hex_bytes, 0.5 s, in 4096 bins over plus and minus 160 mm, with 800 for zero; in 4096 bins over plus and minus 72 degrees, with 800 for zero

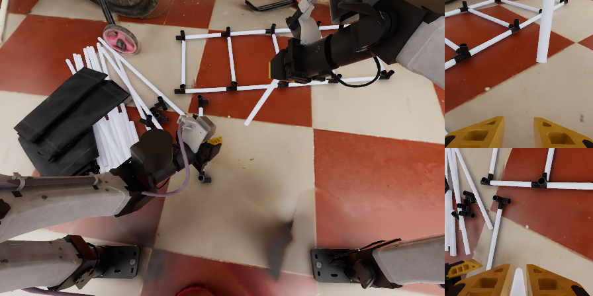R 114 349 330, -54 76 37, 84 48 25, 10. L -29 465 230, 70 34 63, 67 -2 -74, 21. Camera 558, -2 92 39, 100 2 0

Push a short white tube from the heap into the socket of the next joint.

AB6E2C5536498EB85FFFF64F50C31CA54646613C75
